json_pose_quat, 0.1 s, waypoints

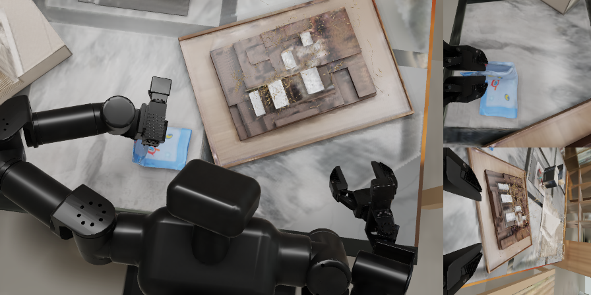R 263 -326 256, 79 23 -57, 27 -96 -2, 82. L 271 230 145, 0 24 -97, -1 -97 -24, 9. Camera 18 -19 1703, 16 2 -99, 14 -99 0
{"right": {"position": [0.263, -0.326, 0.256], "rotation": [0.070, -0.880, -0.117, -0.456], "gripper": 0.082}, "left": {"position": [0.271, 0.230, 0.145], "rotation": [0.121, -0.993, 0.003, 0.002], "gripper": 0.009}}

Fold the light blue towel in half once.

{"left": {"position": [0.272, 0.211, 0.145], "rotation": [0.151, -0.989, 0.007, -0.003], "gripper": 0.000}}
